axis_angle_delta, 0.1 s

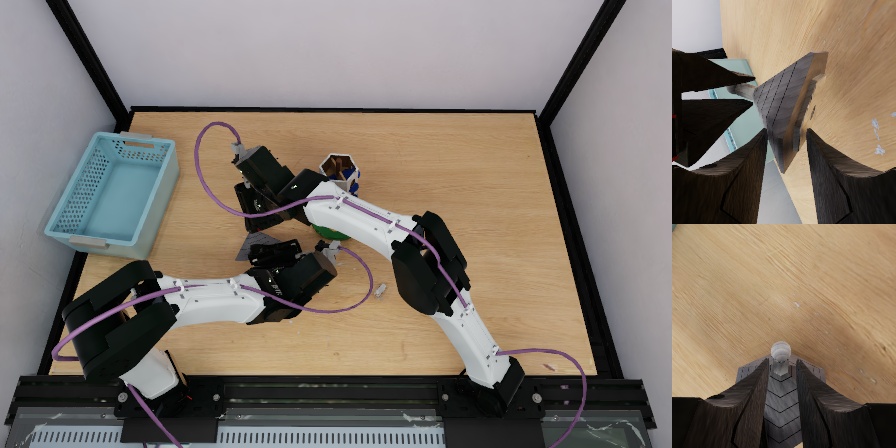R 339 169 113, 36 54 -76, 55 -78 -29, 21. L 276 148 97, 85 20 -50, -44 -26 -86, 31. Camera -152 0 963, 50 -1 -87, 0 -100 1

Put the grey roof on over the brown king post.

right position: 0.1 0.2 0.0; rotation: 0.75 -0.66 0.03 0.4; gripper: 2.0
left rotation: -0.95 -0.26 -0.14 0.1; gripper: 0.0
